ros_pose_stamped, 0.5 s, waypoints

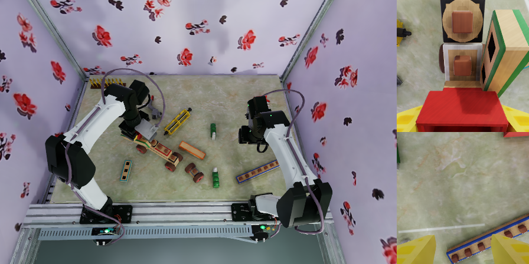R 257 -278 160, 24 -3 -97, -5 -100 2, 48. L 301 176 154, 1 0 -100, -84 54 -1, 52. Camera -121 -44 912, 48 -3 -88, -2 -100 2
right_pose: {position: {x: 0.2572, y: -0.2780, z: 0.1599}, orientation: {x: 0.992, y: -0.023, z: 0.122, w: 0.011}}
right_gripper: {position: 0.0478}
left_pose: {position: {x: 0.3005, y: 0.1763, z: 0.1536}, orientation: {x: -0.480, y: 0.877, z: -0.001, w: 0.007}}
left_gripper: {position: 0.0515}

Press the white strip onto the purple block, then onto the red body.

right_pose: {position: {x: 0.2569, y: -0.2780, z: 0.1597}, orientation: {x: 0.992, y: -0.023, z: 0.122, w: 0.011}}
right_gripper: {position: 0.0476}
left_pose: {position: {x: 0.3004, y: 0.1764, z: 0.1465}, orientation: {x: -0.480, y: 0.877, z: -0.001, w: 0.006}}
left_gripper: {position: 0.0679}
